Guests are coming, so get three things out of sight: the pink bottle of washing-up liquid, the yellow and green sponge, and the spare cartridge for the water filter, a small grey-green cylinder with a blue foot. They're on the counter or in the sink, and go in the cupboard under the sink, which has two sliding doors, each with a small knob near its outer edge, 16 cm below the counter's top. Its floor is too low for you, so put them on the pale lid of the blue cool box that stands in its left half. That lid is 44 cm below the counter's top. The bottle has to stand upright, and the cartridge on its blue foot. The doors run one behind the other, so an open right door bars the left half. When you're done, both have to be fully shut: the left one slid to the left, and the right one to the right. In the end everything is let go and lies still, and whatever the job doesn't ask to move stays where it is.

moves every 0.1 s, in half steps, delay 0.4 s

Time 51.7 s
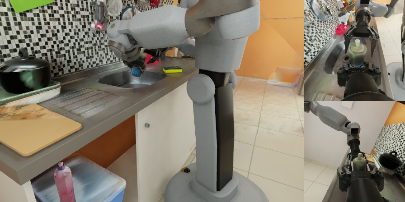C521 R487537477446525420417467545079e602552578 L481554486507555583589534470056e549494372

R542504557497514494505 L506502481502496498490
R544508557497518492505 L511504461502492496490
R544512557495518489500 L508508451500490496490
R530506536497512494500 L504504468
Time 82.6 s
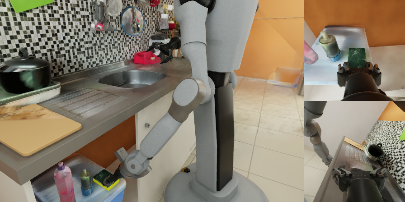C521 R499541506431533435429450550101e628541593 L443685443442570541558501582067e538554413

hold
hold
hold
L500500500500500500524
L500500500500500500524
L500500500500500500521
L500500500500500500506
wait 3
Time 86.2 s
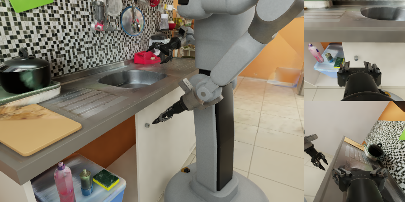C521 R499541506431533435429450550101e628541593 L503608458433563538550500587057e585484384

hold
hold
L489512507
L478524514
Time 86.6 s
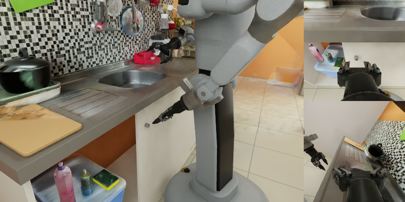C521 R499541506431533435429450550101e628541593 L503608457433564538550501587057e584485384

L465532520500500500493e445554473
L465538520500500500494e427556467
L471536523500502500495
L478534518
L480524512e457532489
L483518508e451524484
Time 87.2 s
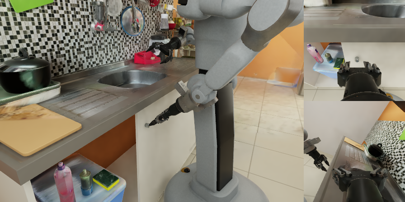C521 R499541506431533435429450550101e628541593 L497613461433563538550501586052e578492381

L493512507502500498477
L500506502502500498477
L502502500500500500484
L500502500500500500495
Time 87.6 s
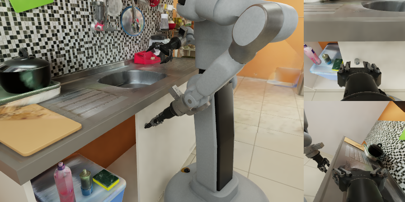C521 R499541506431533435429450550101e628541593 L493618463433564538550501586051e571499379

hold
hold
hold
L495502493
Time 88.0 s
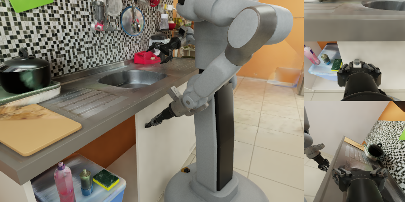C521 R499541506431533435429450550101e628541593 L492618464433564539551501586028e568500378

L492500485
L482500468
L475500453
L462502433
L457502422
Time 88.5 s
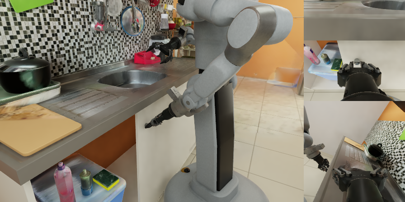C521 R499541506431533435429450550101e628541593 L492619463434564539551500586028e567499378

L463502433
L463502433
L463502433
L465500436
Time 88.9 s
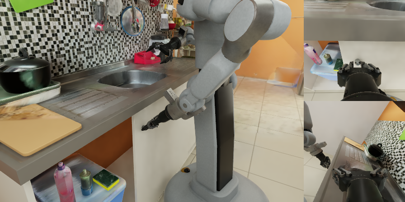C521 R499541506431533435429450550101e628541593 L487619454434564540551499586028e564496375

L462500429
L460500429
L465502436
L464502431e500492500
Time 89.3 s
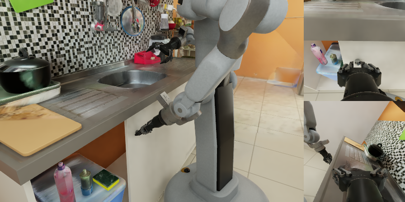C521 R499541506431533435429450550101e628541593 L480619443434564540551499586028e559491373

L462502429e502494500
L463500433
L462500427
L460500425
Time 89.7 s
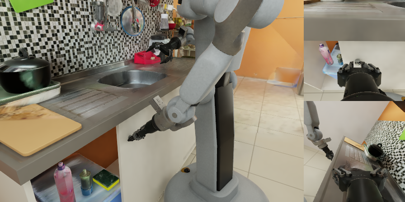C521 R499541506431533435429450550101e628541593 L474619433434563540551499586028e556488372

L465500434
L462500429e502504500
L460500427e502508502
L463502433
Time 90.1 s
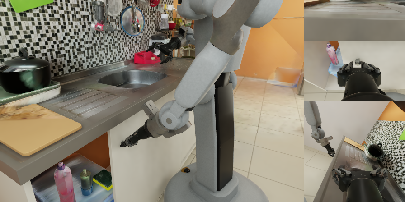C521 R499541506431533435429450550101e628541593 L467619422434563541551498586028e555488372

L462502427496496502500
L460502427
L465502434
L462500429
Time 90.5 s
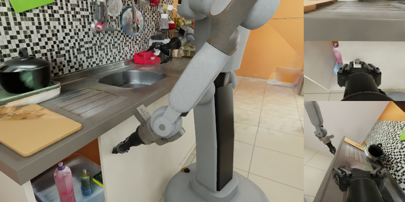C521 R499541506431533435429450550101e628541593 L461619410434563540551499586028e553488372

L460500427e490518501
L463500433e494520501
L462500427
L460500427
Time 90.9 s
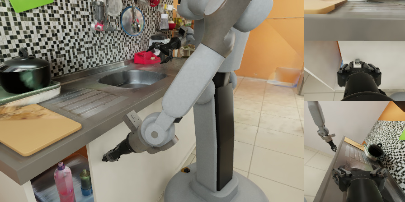C521 R499541506431533435429450550101e628541593 L454619399434564540551499586028e550490371

L463500433
L462500429
L462500427
L465500434
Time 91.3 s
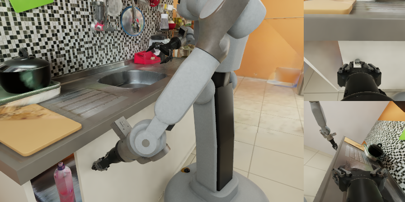C521 R499541506431533435429450550101e628541593 L448619388434564540552499586028e547494371

L462500427
L464498429
L465498434
L477498453
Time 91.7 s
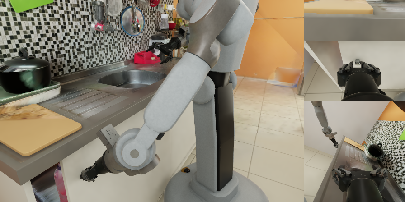C521 R499541506431533435429450550101e628541593 L441619377434564540551499586028e541498372

L482498462
L485500470
L481500470
L482498468
